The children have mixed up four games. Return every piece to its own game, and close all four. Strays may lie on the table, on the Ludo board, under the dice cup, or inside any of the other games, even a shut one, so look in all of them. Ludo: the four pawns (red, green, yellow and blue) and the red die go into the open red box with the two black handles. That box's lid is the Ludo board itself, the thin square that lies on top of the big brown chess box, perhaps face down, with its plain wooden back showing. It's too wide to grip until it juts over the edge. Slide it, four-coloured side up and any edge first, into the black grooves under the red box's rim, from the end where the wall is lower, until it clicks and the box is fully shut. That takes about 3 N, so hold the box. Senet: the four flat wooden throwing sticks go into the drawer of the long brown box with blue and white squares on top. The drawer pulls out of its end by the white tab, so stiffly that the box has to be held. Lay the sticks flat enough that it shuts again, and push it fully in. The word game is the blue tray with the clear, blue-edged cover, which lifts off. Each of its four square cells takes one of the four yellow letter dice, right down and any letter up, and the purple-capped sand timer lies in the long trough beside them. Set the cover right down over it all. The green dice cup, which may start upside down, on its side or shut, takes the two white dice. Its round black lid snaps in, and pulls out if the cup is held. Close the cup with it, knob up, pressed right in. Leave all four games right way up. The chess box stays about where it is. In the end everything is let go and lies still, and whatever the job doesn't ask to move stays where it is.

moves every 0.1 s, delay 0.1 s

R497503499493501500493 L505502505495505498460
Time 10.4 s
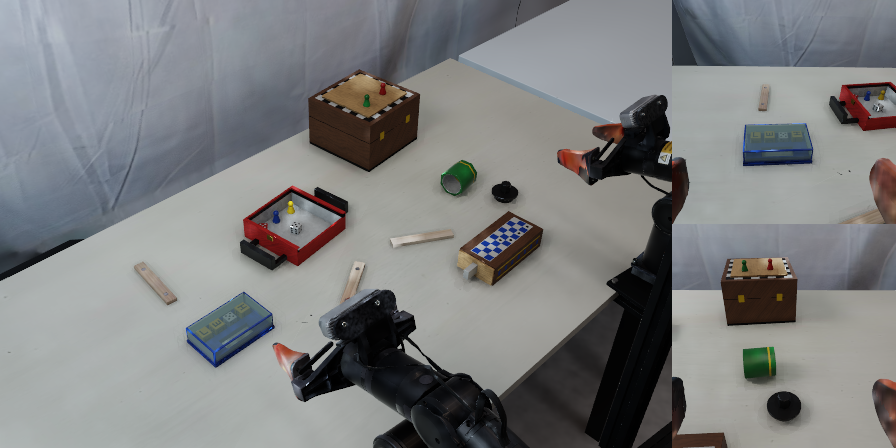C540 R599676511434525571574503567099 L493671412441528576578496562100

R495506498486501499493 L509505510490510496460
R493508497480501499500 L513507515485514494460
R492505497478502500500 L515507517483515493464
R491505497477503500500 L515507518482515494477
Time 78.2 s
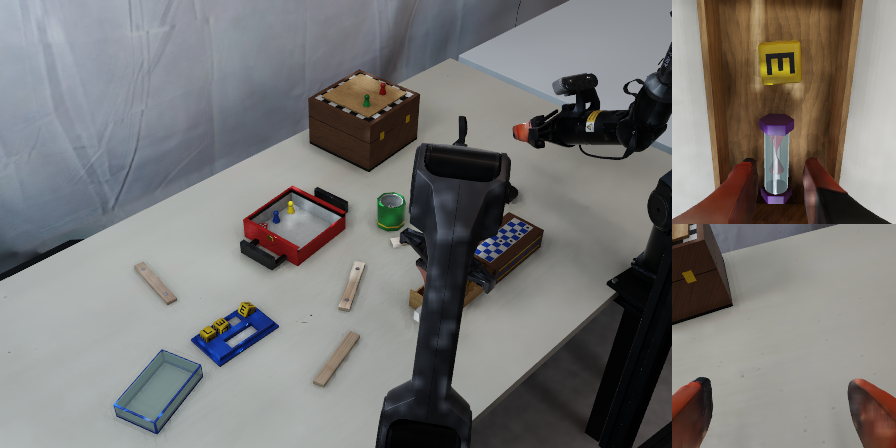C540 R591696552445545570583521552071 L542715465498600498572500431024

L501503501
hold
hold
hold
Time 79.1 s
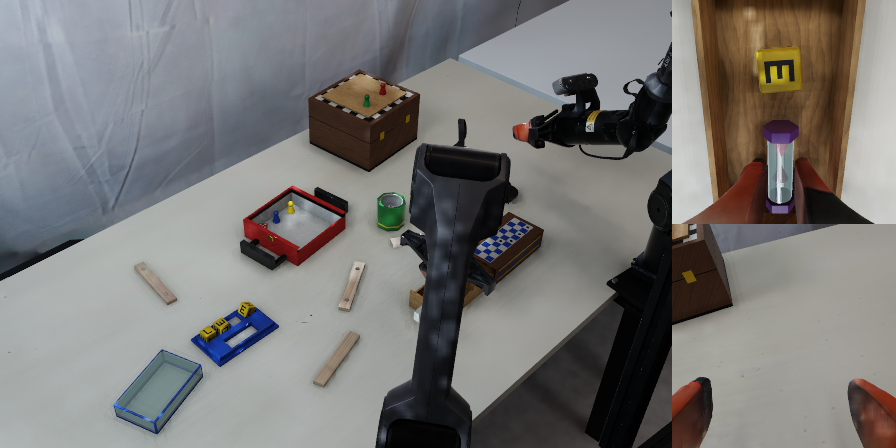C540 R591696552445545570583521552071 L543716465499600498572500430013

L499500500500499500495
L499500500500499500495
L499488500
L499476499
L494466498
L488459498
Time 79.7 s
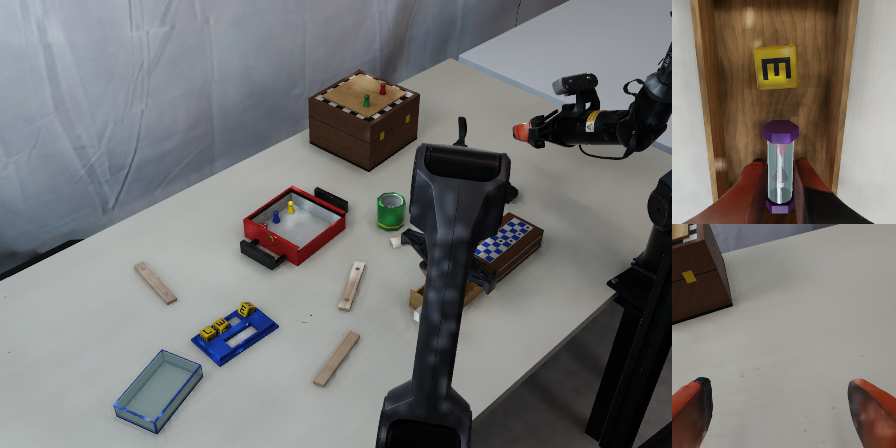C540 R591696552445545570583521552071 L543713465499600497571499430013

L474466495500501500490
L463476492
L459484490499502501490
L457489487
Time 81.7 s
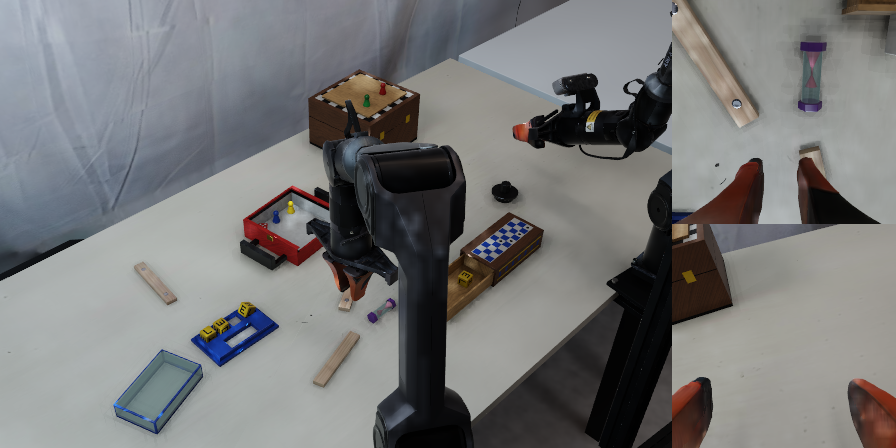C540 R591696552445545570583521552071 L508703458500600497571498430023

L518500504
L515500504
L512500505
L511500505
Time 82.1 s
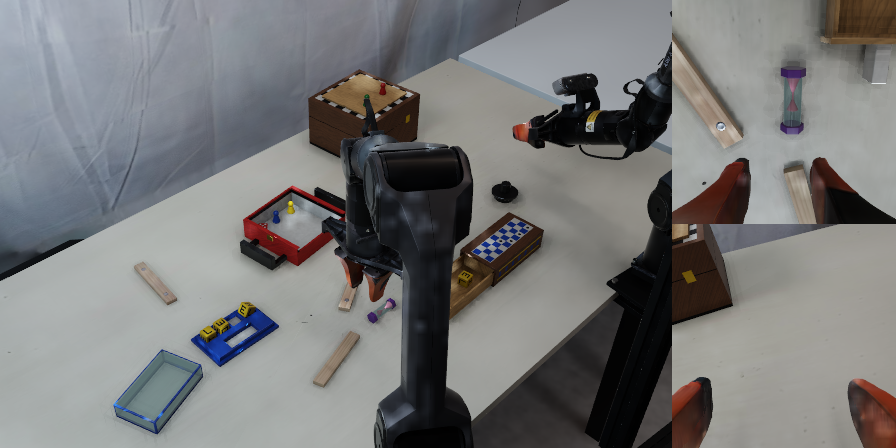C540 R591696552445545570583521552071 L513703458500600496571498429031

L511500505
L510499505
L510499506501499501500
L509499505
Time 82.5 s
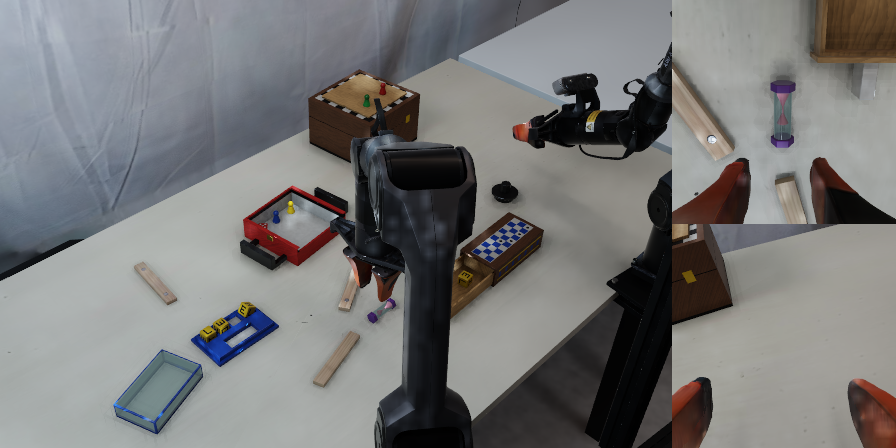C540 R591696552445545570583521552071 L516703459499600496571498429031

L506499505
L502499504
L500499504
L500499504
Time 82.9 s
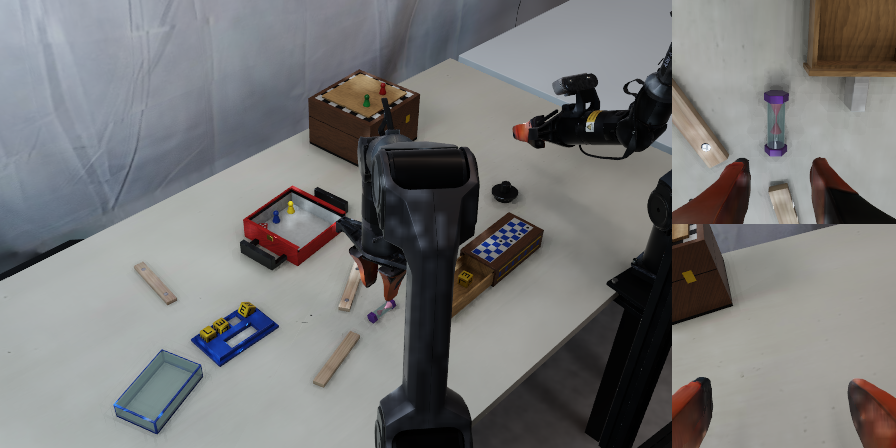C540 R591696552445545570583521552071 L518703459499600496571498430031

L500499503
L500499503
L500499502
hold
hold
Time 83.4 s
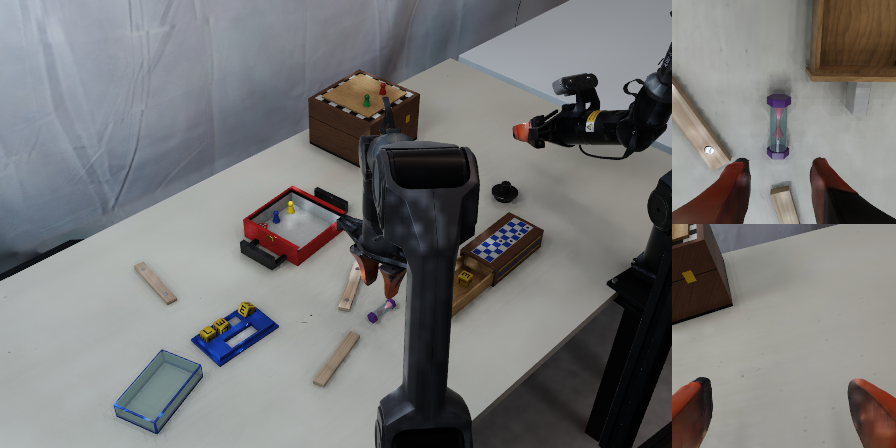C540 R591696552445545570583521552071 L518703460499600497571498430031

hold
L500510501
L500519502
L500517501
L500518499
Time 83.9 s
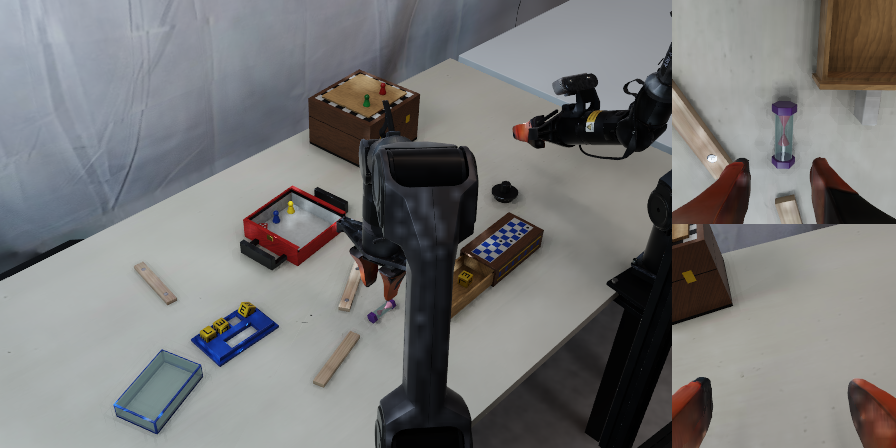C540 R591696552445545570583521552071 L518706461499600498571499430031

L501517498500501500500
L501518497
L501516497
L500514497
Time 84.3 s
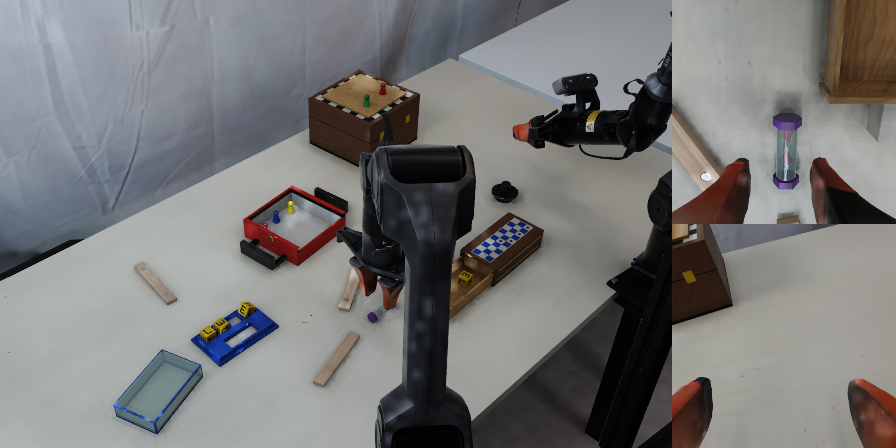C540 R591696552445545570583521552071 L518711462498600498571500430031

L501512497
L501512496
L501511496
L500511496
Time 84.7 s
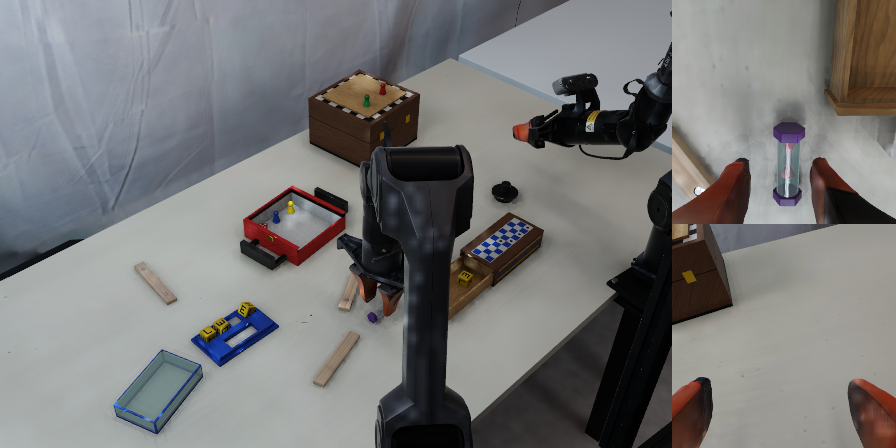C540 R591696552445545570583521552071 L518714462498600499571500430031

L500508496
L501506496
L501504496
L501503496
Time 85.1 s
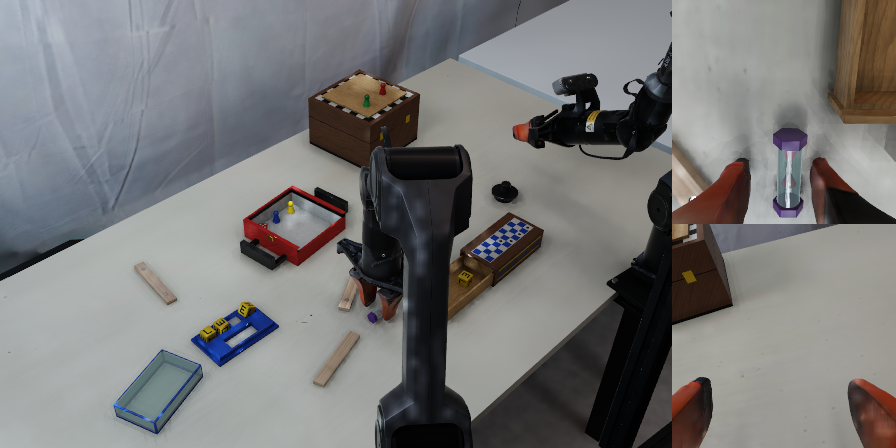C540 R591696552445545570583521552071 L518716462498600499571500430031

L501502496
L501502495
L501502496
L501501498
hold
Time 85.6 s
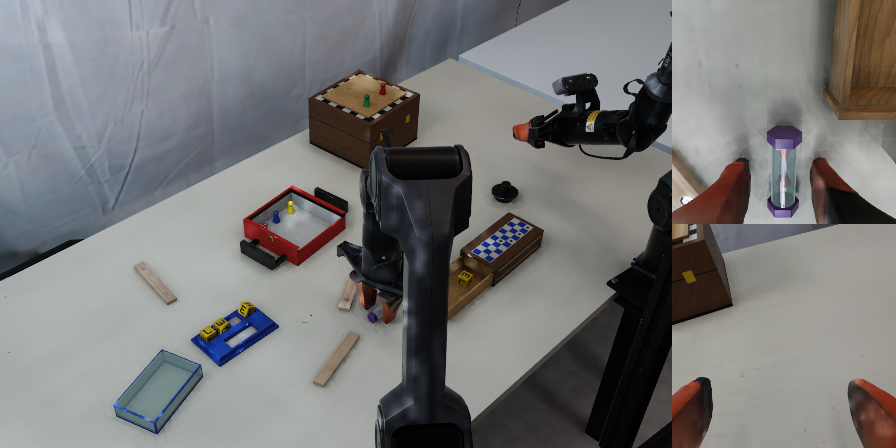C540 R591696552445545570583521552071 L518717461498600498571500430031

hold
hold
L500500500500500500476
L500500500500500500476
L500500500500500500488
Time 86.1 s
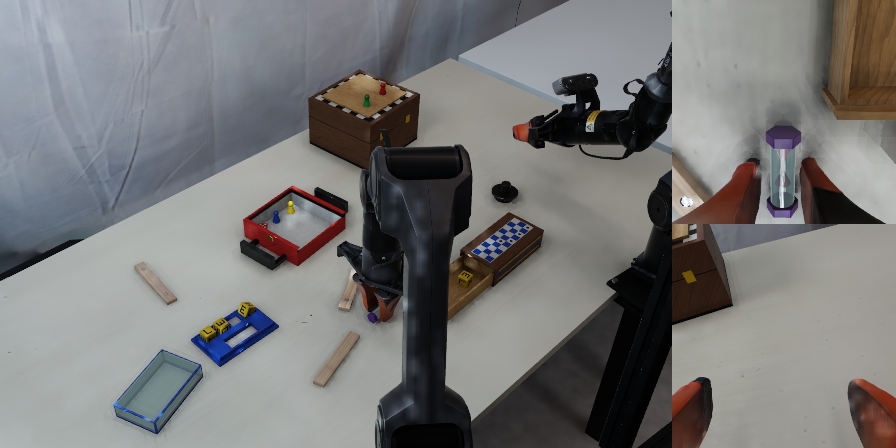C540 R591696552445545570583521552071 L518717461498600497571499429016

L500500500500500500495
L500500500500500500495
L500500500500500500495
L499488499
L498476499
L484473496
L470474493499500500490
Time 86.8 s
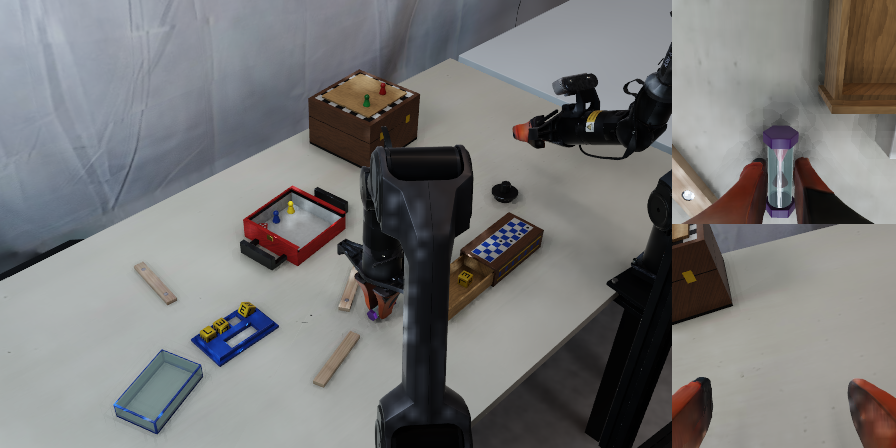C540 R591696552445545570583521552071 L518715460498600497570499429013

L467481493
L463485491
L460487490
L455487489500500500490
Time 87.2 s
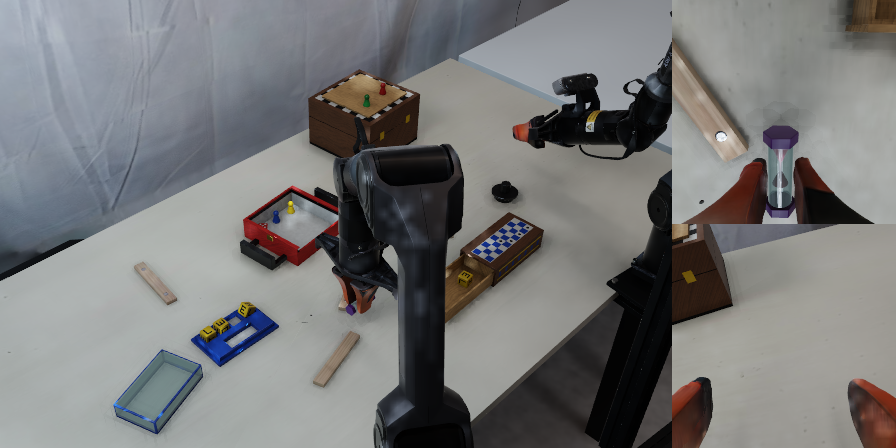C540 R591696552445545570583521552071 L509710458499600496571498429013

L467489493
L468489493
L464488491
L458488489
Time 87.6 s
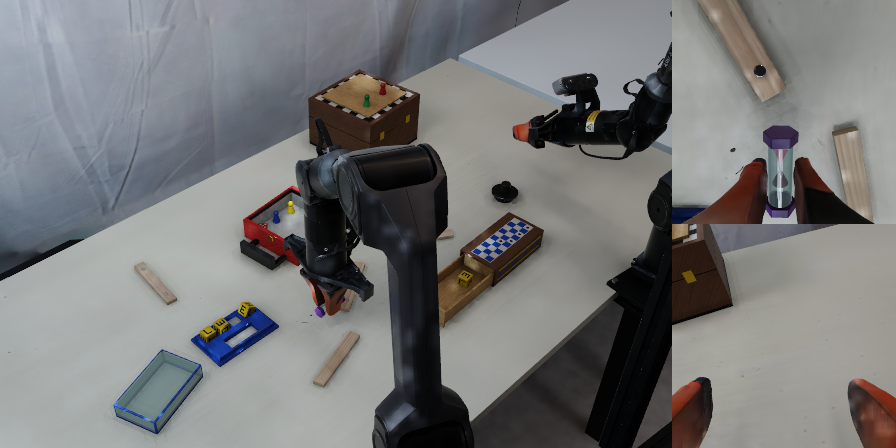C540 R591696552445545570583521552071 L498709456500600496571497429013

L467490491
L467490491
L464491490
L458491488500501501490
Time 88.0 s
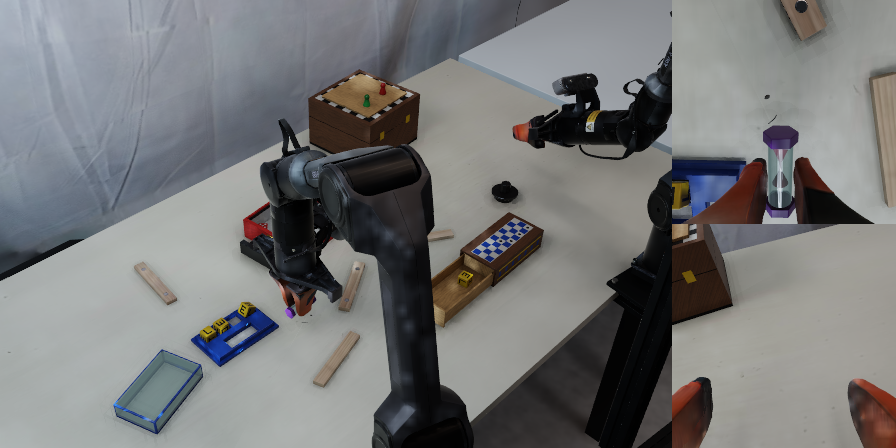C540 R591696552445545570583521552071 L487706454500600498571498429013

L467494489
L470497489
L472498489499501501490
L473498490
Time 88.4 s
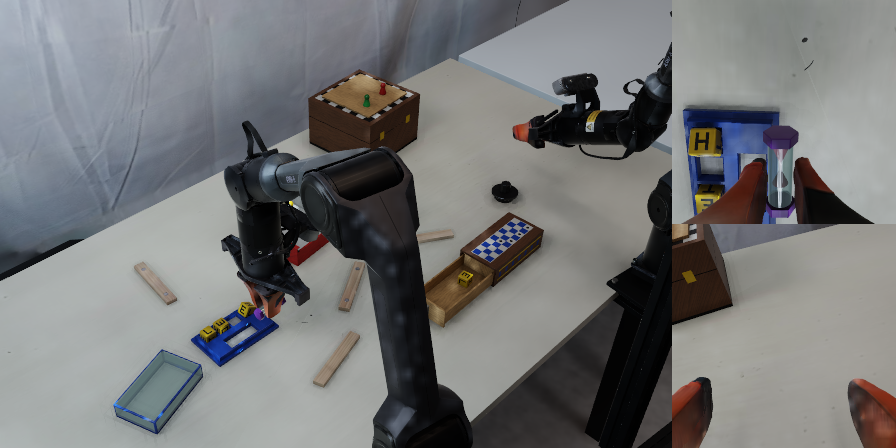C540 R591696552445545570583521552071 L476705451499600499571500429013

L474498490
L479498492
L486502494499501501490
L490505495
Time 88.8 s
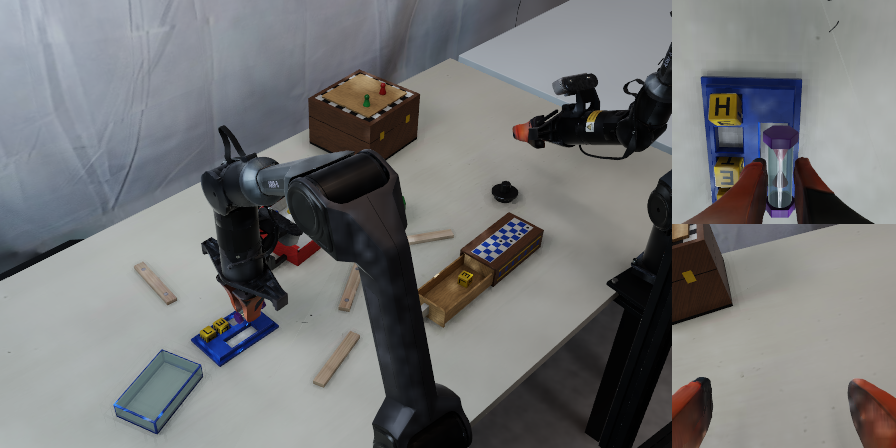C540 R591696552445545570583521552071 L469705450499600499570500429013

L492507496
L492508495
L492509495
L493509495
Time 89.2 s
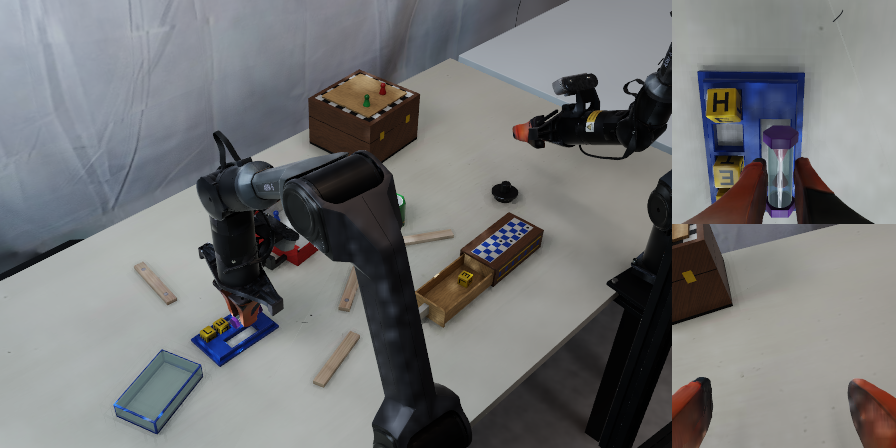C540 R591696552445545570583521552071 L468707449499600499569500428013

L494507496
L495504496
L495502496
L495501496
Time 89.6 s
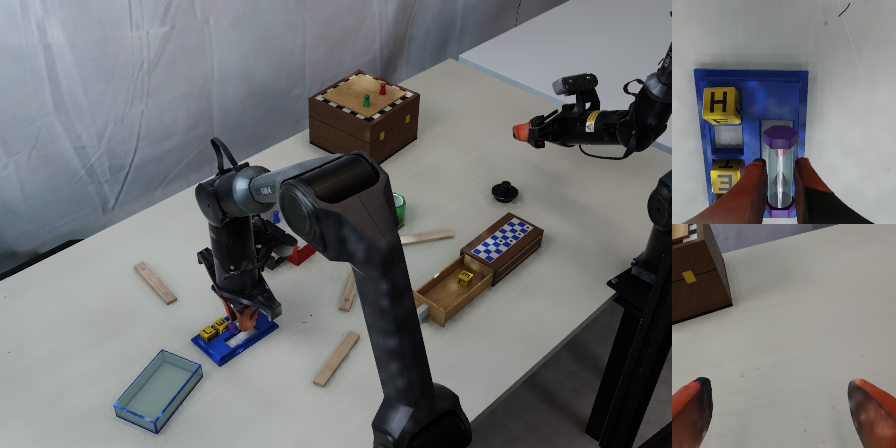C540 R591696552445545570583521552071 L468709449499600499569500428013

L496501496
L496500496
L497500497
L498500498
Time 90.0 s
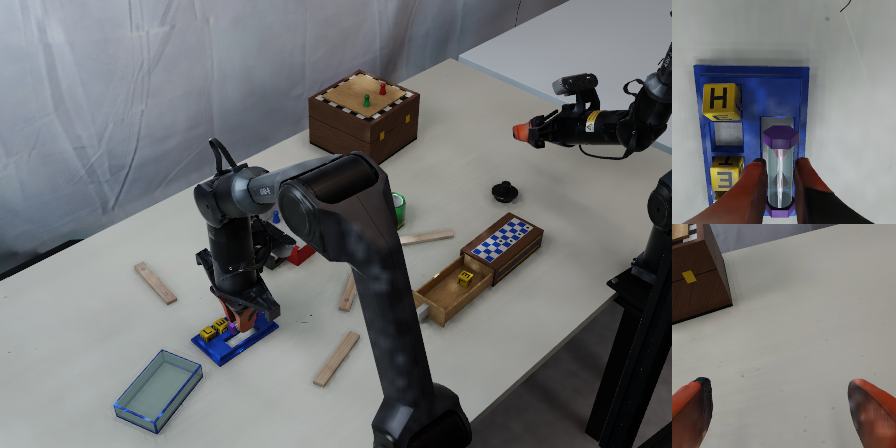C540 R591696552445545570583521552071 L467709448499600499570500428013

hold
hold
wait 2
L499504501499500501490
L498506502497500502490
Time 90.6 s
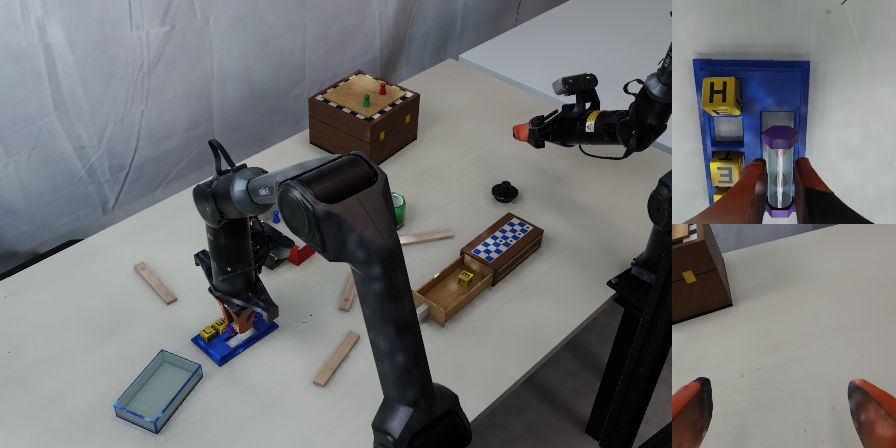C540 R591696552445545570583521552071 L467709448499600498569500428013

L498506503498500502490
L498506503
L499505505
L500506506
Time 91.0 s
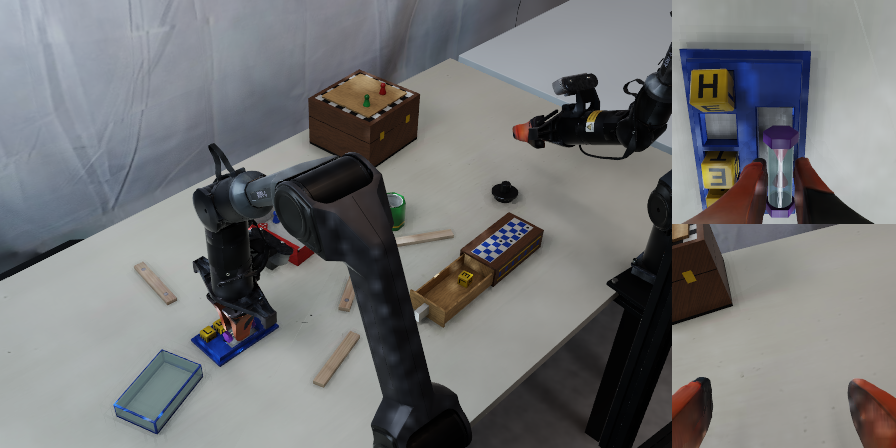C540 R591696552445545570583521552071 L466712447497600495570498428013

L501507505
L502505504
L502503503
L502501502
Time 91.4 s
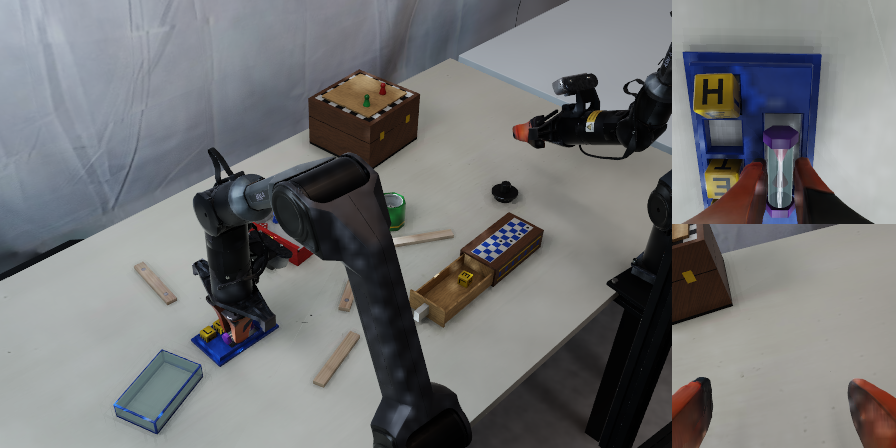C540 R591696552445545570583521552071 L465714448497600496570499428013

L502500502
L502500502
L502500502
L502500502
L502500502
L502500501
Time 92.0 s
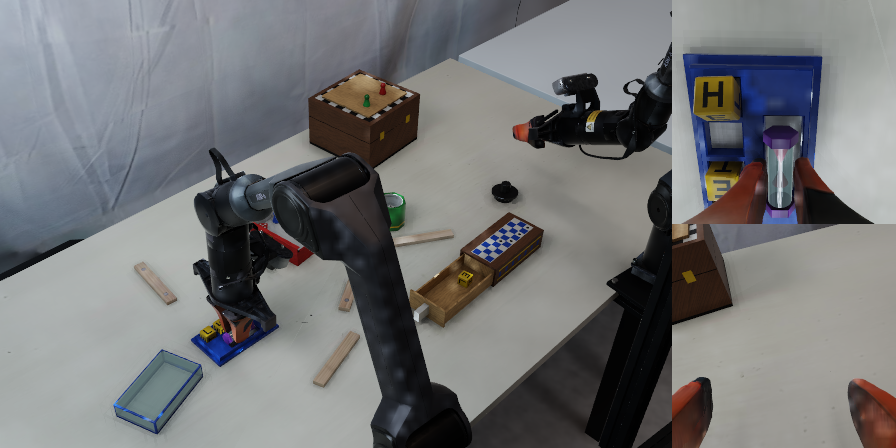C540 R591696552445545570583521552071 L465714448497600496569499428013

hold
hold
L499499501500500500514
L499499501500500500511
